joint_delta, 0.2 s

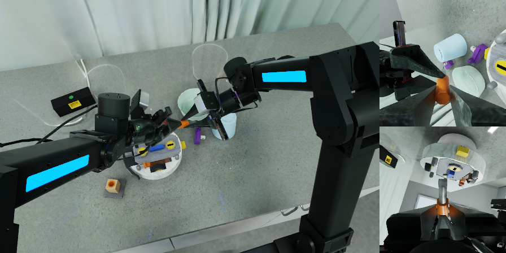R joints 3 115 71 -37 -64 -99, 361 -74 168, -1 90 -43, -96 -13 -26, 19. L joints -27 105 54 12 37 -46, 352 -42 177, 26 -82 -51, 12 55 -82, 18. Camera 28 15 713, 50 -15 -85, -26 -96 1

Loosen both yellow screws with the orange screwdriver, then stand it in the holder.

R489499511453502473517 L499499498501499500482
